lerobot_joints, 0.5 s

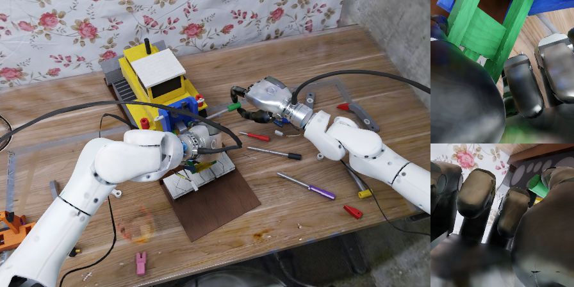R joints -38 -47 -36 -85 -50 7 -15, 664 -152 126, 42 63 -66, -75 -16 -64, 14, tips 54 -142 239, 54 -166 239, 48 -134 149, 70 -130 139, 78 -143 115. L joints 17 33 48 -103 96 -53 -20, 563 -2 123, 60 14 -79, 22 -98 -1, 66, tips -33 120 243, -35 198 243, -7 147 143, 14 148 139, 24 161 123. Camera 64 92 893, 54 -16 -83, -29 -96 0
{"right_j1.pos": -37.7, "right_j2.pos": -46.7, "right_j3.pos": -35.6, "right_j4.pos": -84.7, "right_j5.pos": -49.8, "right_j6.pos": 7.2, "right_j7.pos": -14.9, "right_grip.pos": 14, "right_thumb_x.pos": 53.9, "right_thumb_y.pos": -142.4, "right_thumb_z.pos": 238.6, "right_index_x.pos": 53.9, "right_index_y.pos": -166.4, "right_index_z.pos": 239.1, "right_middle_x.pos": 48.3, "right_middle_y.pos": -134.0, "right_middle_z.pos": 149.1, "right_ring_x.pos": 70.2, "right_ring_y.pos": -130.1, "right_ring_z.pos": 139.0, "right_little_x.pos": 78.3, "right_little_y.pos": -142.9, "right_little_z.pos": 115.4, "left_j1.pos": 16.6, "left_j2.pos": 33.4, "left_j3.pos": 48.4, "left_j4.pos": -102.8, "left_j5.pos": 95.6, "left_j6.pos": -52.7, "left_j7.pos": -20.3, "left_grip.pos": 69, "left_thumb_x.pos": -33.3, "left_thumb_y.pos": 120.2, "left_thumb_z.pos": 243.0, "left_index_x.pos": -34.5, "left_index_y.pos": 197.6, "left_index_z.pos": 243.5, "left_middle_x.pos": -6.8, "left_middle_y.pos": 147.5, "left_middle_z.pos": 142.7, "left_ring_x.pos": 13.8, "left_ring_y.pos": 148.2, "left_ring_z.pos": 139.1, "left_little_x.pos": 24.2, "left_little_y.pos": 161.2, "left_little_z.pos": 122.7}

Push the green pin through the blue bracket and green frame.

{"right_j1.pos": -37.7, "right_j2.pos": -46.7, "right_j3.pos": -35.6, "right_j4.pos": -84.7, "right_j5.pos": -49.8, "right_j6.pos": 7.3, "right_j7.pos": -14.8, "right_grip.pos": 0, "right_thumb_x.pos": 53.9, "right_thumb_y.pos": -142.3, "right_thumb_z.pos": 238.7, "right_index_x.pos": 53.9, "right_index_y.pos": -166.4, "right_index_z.pos": 239.1, "right_middle_x.pos": 48.3, "right_middle_y.pos": -134.0, "right_middle_z.pos": 149.1, "right_ring_x.pos": 70.2, "right_ring_y.pos": -130.1, "right_ring_z.pos": 139.0, "right_little_x.pos": 78.3, "right_little_y.pos": -142.9, "right_little_z.pos": 115.4, "left_j1.pos": 16.7, "left_j2.pos": 33.5, "left_j3.pos": 48.5, "left_j4.pos": -102.7, "left_j5.pos": 95.9, "left_j6.pos": -52.4, "left_j7.pos": -19.9, "left_grip.pos": 82, "left_thumb_x.pos": -34.4, "left_thumb_y.pos": 117.6, "left_thumb_z.pos": 243.2, "left_index_x.pos": -35.5, "left_index_y.pos": 199.7, "left_index_z.pos": 243.5, "left_middle_x.pos": -6.8, "left_middle_y.pos": 147.5, "left_middle_z.pos": 142.6, "left_ring_x.pos": 13.8, "left_ring_y.pos": 148.2, "left_ring_z.pos": 139.1, "left_little_x.pos": 24.2, "left_little_y.pos": 161.2, "left_little_z.pos": 122.7}
